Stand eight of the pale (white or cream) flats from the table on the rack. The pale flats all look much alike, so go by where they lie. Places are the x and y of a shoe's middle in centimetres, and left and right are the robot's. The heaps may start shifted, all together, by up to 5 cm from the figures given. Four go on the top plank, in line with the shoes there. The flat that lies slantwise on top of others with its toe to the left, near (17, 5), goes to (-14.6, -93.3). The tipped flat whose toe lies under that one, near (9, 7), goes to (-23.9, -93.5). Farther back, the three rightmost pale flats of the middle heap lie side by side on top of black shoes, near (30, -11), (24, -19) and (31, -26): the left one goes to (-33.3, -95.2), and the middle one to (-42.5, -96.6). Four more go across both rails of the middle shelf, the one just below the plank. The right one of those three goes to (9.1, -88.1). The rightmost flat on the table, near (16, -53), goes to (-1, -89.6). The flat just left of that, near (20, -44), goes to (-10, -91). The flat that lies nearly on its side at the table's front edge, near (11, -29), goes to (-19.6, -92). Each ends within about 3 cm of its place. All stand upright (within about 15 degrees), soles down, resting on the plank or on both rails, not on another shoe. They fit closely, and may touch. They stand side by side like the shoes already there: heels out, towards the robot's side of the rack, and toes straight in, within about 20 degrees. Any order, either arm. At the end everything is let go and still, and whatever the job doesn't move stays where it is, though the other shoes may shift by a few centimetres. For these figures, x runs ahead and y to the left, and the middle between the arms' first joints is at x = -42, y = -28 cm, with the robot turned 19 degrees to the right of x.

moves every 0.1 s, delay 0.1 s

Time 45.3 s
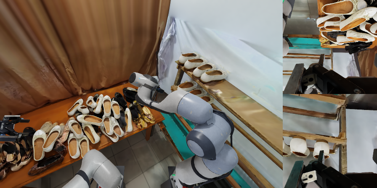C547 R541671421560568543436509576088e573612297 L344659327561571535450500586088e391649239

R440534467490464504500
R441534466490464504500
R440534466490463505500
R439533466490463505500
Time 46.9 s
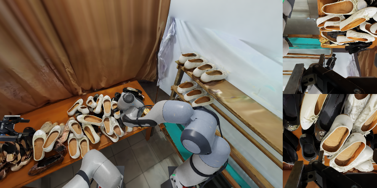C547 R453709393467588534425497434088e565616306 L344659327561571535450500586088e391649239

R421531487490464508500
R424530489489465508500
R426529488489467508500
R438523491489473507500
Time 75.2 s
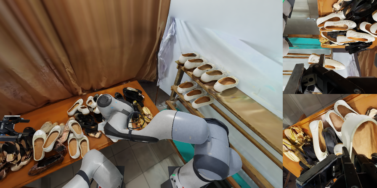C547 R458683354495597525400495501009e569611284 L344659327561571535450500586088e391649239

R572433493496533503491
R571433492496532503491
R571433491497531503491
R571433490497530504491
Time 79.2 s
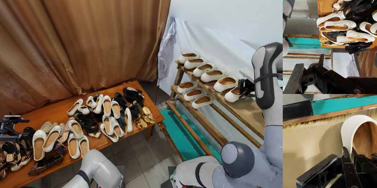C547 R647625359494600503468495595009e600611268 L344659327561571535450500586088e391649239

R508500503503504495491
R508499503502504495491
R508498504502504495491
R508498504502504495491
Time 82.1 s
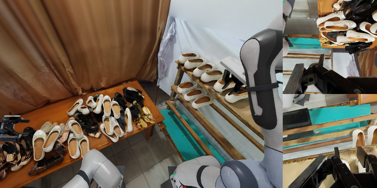C547 R607603349503599511467491594038e595612259 L344659327561571535450500586088e391649239

R421561525502489501500
R422562525502489501500
R422561525502490501500
R422559524503490501500
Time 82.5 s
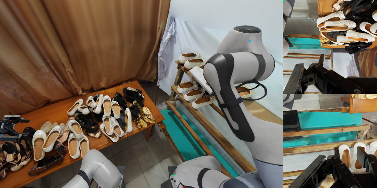C547 R582617357506598517457487589038e594615251 L344659327561571535450500586088e391649239

R423557524503490501500
R424555525503489501500
R425554525502489501500
R425553526502488502500
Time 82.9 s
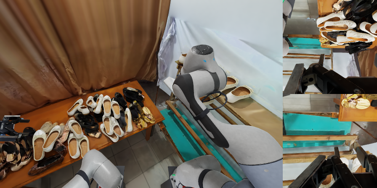C547 R558633365508597525446483583038e592616248 L344659327561571535450500586088e391649239

R425553528501488502500
R424553532500487502500
R423554534499486502500
R422554536499486501500
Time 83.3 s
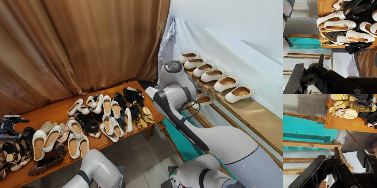C547 R535646372506594534435478573038e590615250 L344659327561571535450500586088e391649239

R422554538499485501500
R423553539499485500500
R424553540500484500500
R426552542501483499500
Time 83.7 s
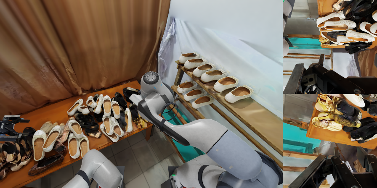C547 R510661379500592539423475559038e585612260 L344659327561571535450500586088e391649239

R426553543501482499500
R426553543501481498500
R425552545501480498500
R423552547501480498500
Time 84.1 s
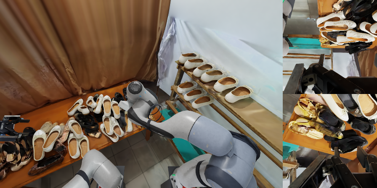C547 R487675386493589545412473539038e578610274 L344659327561571535450500586088e391649239

R422553549501479499500
R422554551501478499500
R422555552501478498500
R423557554501478498500
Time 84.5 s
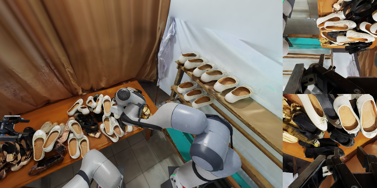C547 R463688393483586548405472515038e569612293 L344659327561571535450500586088e391649239

R422557555502477498500
R422559557502477497500
R427559558503479497500
R430558558503481497500
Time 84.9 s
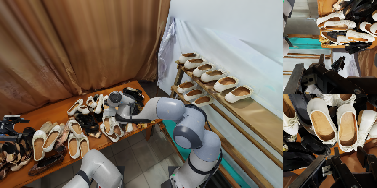C547 R439701400471583547404473489038e557622312 L344659327561571535450500586088e391649239

R444552554503485497500
R457545550502488497500
R477534544502494498500
R493524538
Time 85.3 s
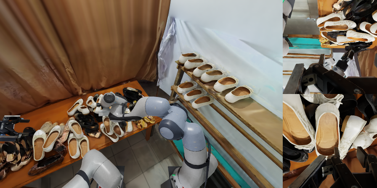C547 R420711407463582544408474470038e546635325 L344659327561571535450500586088e391649239

R504519533
R510516530500502497500
R512516528499502497500
R512518527499502496500
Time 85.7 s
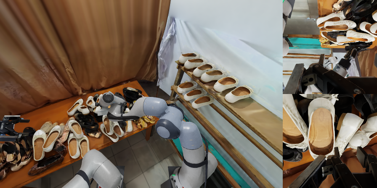C547 R416712409461581544409474468038e543639328 L344659327561571535450500586088e391649239

R511518523499502497500
R506515516498501498500
R502508508
R500502502
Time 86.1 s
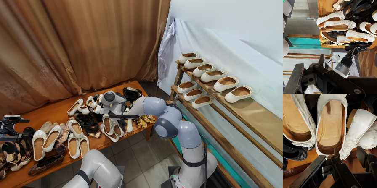C547 R419717416464582545408477469038e542642330 L344659327561571535450500586088e391649239

R500497498
R500496495
R501497494
R502499496
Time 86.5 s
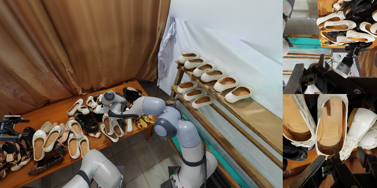C547 R418717417464582544408476469038e542644331 L344659327561571535450500586088e391649239

R504499498
R504499499
R504499498
R503500498
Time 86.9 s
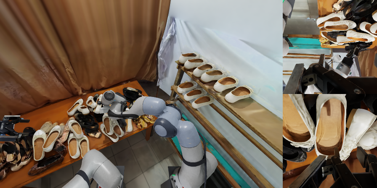C547 R418717416464582544408476469038e542643331 L344659327561571535450500586088e391649239

R503500497
R503500497
R503500497
R503499498
R502499499
hold
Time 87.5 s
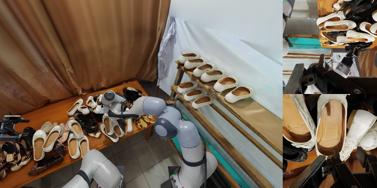C547 R419717416464583543408476469038e542643330 L344659327561571535450500586088e391649239

hold
hold
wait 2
R495514500501500499500
R492527498
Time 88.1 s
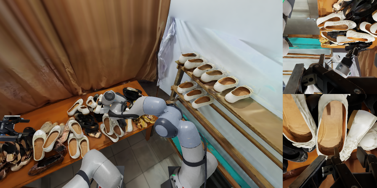C547 R419717415465583543408477469038e542643330 L344659327561571535450500586088e391649239

R488542498501499498500
R482553498502498498500
R479551500
R478545503503499501500
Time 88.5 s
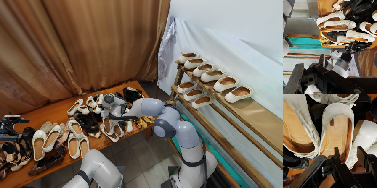C547 R420727413467585542407480468038e540645330 L344659327561571535450500586088e391649239

R481530506504500502500
R483517509504501502500
R485507510504501502500
R486502510504501502500
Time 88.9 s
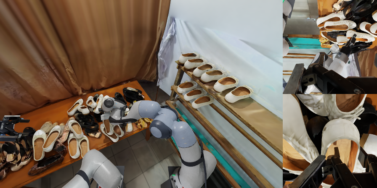C547 R418737412468585541407480468038e537649331 L344659327561571535450500586088e391649239

R486502509504501502462
R486504508504500502462
R487505508504500502464
R490506508503501501479
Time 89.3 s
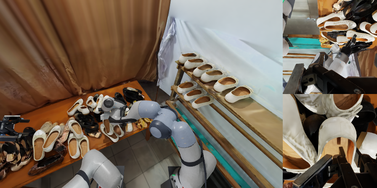C547 R416736412466584542408479467015e537650331 L344659327561571535450500586088e391649239

R495508510503501500491
R495507509502501500493
R495496509502501500494
R495484508502501500494
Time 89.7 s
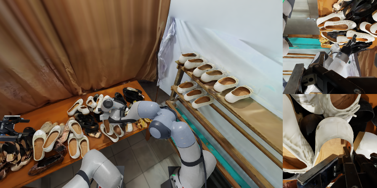C547 R415736412466584542408479467006e536650331 L344659327561571535450500586088e391649239

R496464507502501500494
R496444506
R497436503
R499435499
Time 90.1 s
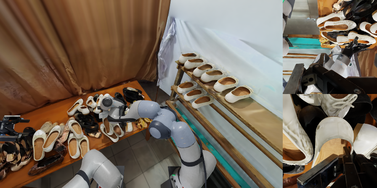C547 R414729415466583545407479468006e536650331 L344659327561571535450500586088e391649239

R501452496
R502471496
R502486496
R502494497498498499495
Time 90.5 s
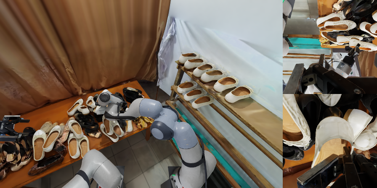C547 R414716415467582546407480469006e537646329 L344659327561571535450500586088e391649239

R502495497498498499495
R501494497498497499495
R501494497
R500493498
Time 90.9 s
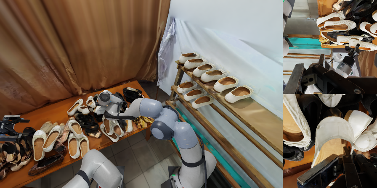C547 R414717414467583544407480468006e538646329 L344659327561571535450500586088e391649239

R501494499
R501496499
R500498500
R500499500
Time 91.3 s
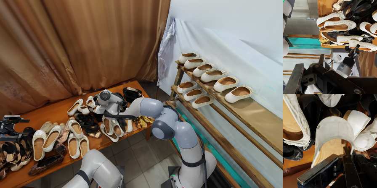C547 R414715414466583544408480467006e538645329 L344659327561571535450500586088e391649239

hold
hold
R511491495
R522482489499501500495
R541468480498502500495
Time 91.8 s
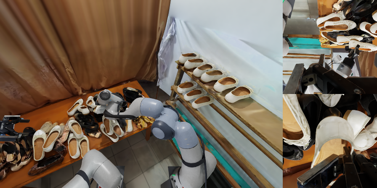C547 R415714414466583544408480467005e539644328 L344659327561571535450500586088e391649239

R557456472498502499495
R571448465498502498495
R580445460498503497495
R585446458498503497495
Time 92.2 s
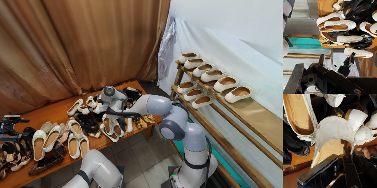C547 R426700409466584541407478469005e549631322 L344659327561571535450500586088e391649239

R587448457498504496495
R587449458498504496495
R585449460498504496495
R584448462499504497495
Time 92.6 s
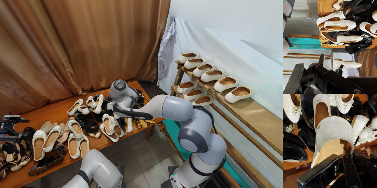C547 R448682397469587538406478472005e564616304 L344659327561571535450500586088e391649239

R583447464500505498495
R582447465500507498495
R583447466500508498495
R582447465500509498495
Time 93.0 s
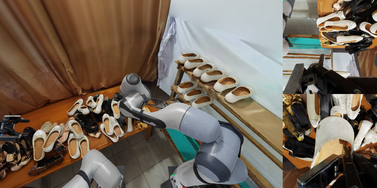C547 R470666386472589535405480476005e574610280 L344659327561571535450500586088e391649239

R581448465500510499495
R579450463500512499495
R578451462500513499495
R578453461500515499495
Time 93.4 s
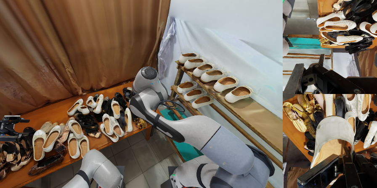C547 R493650374479591535403483485005e583612260 L344659327561571535450500586088e391649239

R578454461500516499495
R578456461500519499495
R578457461500522499495
R578457461501525499495
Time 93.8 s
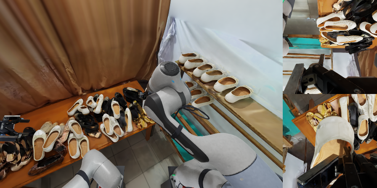C547 R515636360486593535401486498005e588617245 L344659327561571535450500586088e391649239

R579456462502528498495
R581457463503530496495
R583458463503532495495
R583459462503534494495
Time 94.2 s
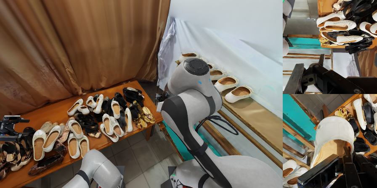C547 R537625345496594534403489520005e589623234 L344659327561571535450500586088e391649239

R584459461503535494495
R585460462503536494495
R586460462503535494495
R589463468503534495495
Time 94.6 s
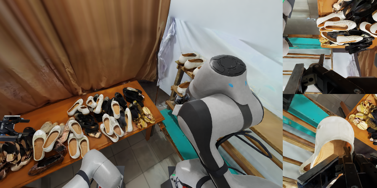C547 R559616329512594532412495547005e586628227 L344659327561571535450500586088e391649239

R592466473503532495495
R595473486503529495495
R598479496503526495495
R598488511502520496495
